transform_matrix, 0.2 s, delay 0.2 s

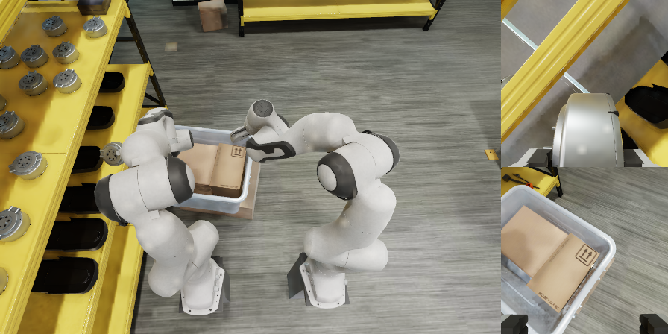R 537 22 241, 31 14 -94, 43 -90 0, 76. L 431 532 306, -5 98 -17, 67 -9 -74, 44. Camera -196 50 1261, 49 -2 -87, -5 -100 -1
right matrix: 0.851 0.428 0.306 0.537 0.403 -0.904 0.144 0.022 0.338 0.001 -0.941 0.241; gripper: 0.076
left matrix: 0.741 0.670 -0.049 0.431 0.149 -0.093 0.984 0.532 0.655 -0.737 -0.168 0.306; gripper: 0.044

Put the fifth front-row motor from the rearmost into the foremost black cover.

right matrix: 0.851 0.428 0.305 0.537 0.403 -0.904 0.145 0.022 0.338 0.000 -0.941 0.241; gripper: 0.078
left matrix: 0.539 0.836 -0.106 0.417 0.291 -0.067 0.955 0.551 0.791 -0.545 -0.279 0.258; gripper: 0.000
